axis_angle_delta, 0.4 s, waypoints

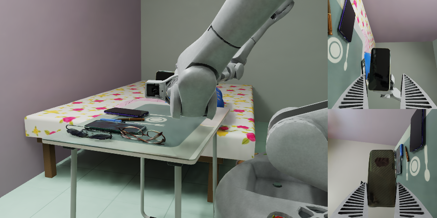R 465 0 118, 30 95 -7, 7 -9 -99, 66. L 460 91 131, 38 -93 0, -1 -1 100, 83. Camera 187 941 235, 35 -92 -21, -93 -36 1

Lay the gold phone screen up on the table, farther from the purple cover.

right position: -0.1 0.1 1.0; rotation: 0.68 0.54 -0.50 7.7; gripper: 5.5
left position: 0.1 -0.6 -0.1; rotation: 0.86 0.12 0.51 0.8; gripper: 8.4
